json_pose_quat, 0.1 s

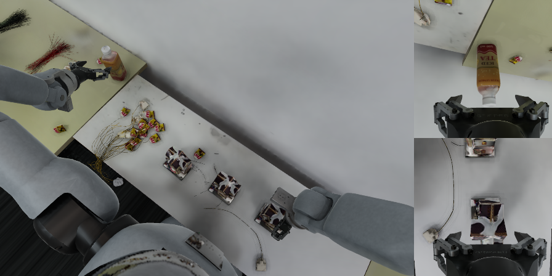R 299 -158 93, 0 -1 -100, 100 -1 0, 101. L 356 716 180, 74 32 -59, -38 92 2, 101. Camera 103 9 1001, 29 22 -93, 60 -80 0
{"right": {"position": [0.299, -0.158, 0.093], "rotation": [0.004, 0.711, 0.703, -0.002], "gripper": 0.101}, "left": {"position": [0.356, 0.716, 0.180], "rotation": [0.443, -0.169, 0.875, 0.100], "gripper": 0.101}}

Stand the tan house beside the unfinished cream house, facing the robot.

{"right": {"position": [0.301, -0.156, 0.128], "rotation": [0.004, 0.711, 0.703, 0.001]}, "left": {"position": [0.356, 0.717, 0.180], "gripper": 0.102}}
